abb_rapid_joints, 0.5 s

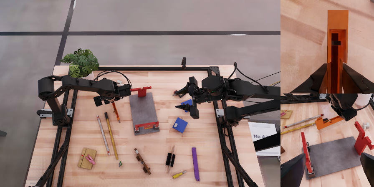R joints -4 53 53 -32 0 1, 26 -151 277, 7 84 -54, 100 -9 0, 61. L joints 17 103 62 -51 -20 -95, 132 191 55, 31 12 -94, 36 -93 0, 14. Camera -303 8 1029, 43 1 -90, 1 -100 -1
T_ROB_R: MoveAbsJ [-4.2,53.4,52.5,-32.1,0.0,0.5], vmax, fine, tool0;
T_ROB_R: g_MoveTo 60.6;
T_ROB_L: MoveAbsJ [17.1,103.0,61.6,-51.2,-19.7,-95.2], vmax, fine, tool0;
T_ROB_L: g_MoveTo 14.5;

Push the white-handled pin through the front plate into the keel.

T_ROB_R: g_MoveTo 61.1;
T_ROB_L: MoveAbsJ [15.1,101.4,74.1,-61.8,-12.9,-55.4], vmax, fine, tool0;
T_ROB_L: g_MoveTo 0.0;
